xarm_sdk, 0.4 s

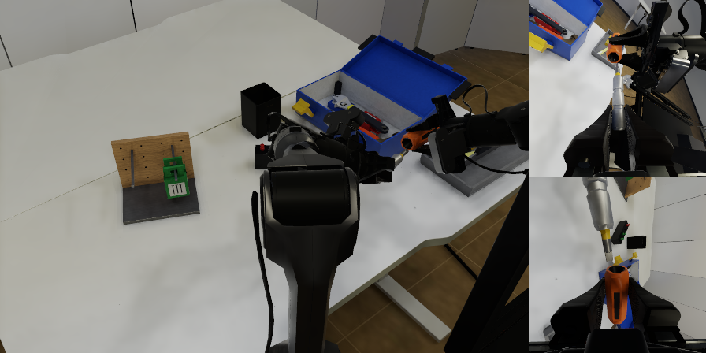R 244 -148 185, 80 17 -58, 59 -2 80, 32. L 202 -14 191, -16 -80 -59, -80 -25 55, 18. Camera -230 524 803, 61 -41 -68, -56 -83 0
right.set_servo_cartesian([243.5, -148.2, 184.7, 125.9, -6.6, 97.2])
right.set_gripper_position(271)
left.set_servo_cartesian([202.4, -13.6, 191.2, 136.8, -36.6, -43.6])
left.set_gripper_position(152)

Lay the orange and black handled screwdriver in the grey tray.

right.set_servo_cartesian([235.9, -136.9, 187.8, 123.4, -1.4, 105.4])
right.set_gripper_position(0)
left.set_servo_cartesian([202.3, -13.7, 191.3, 136.7, -36.7, -43.7])
left.set_gripper_position(0)
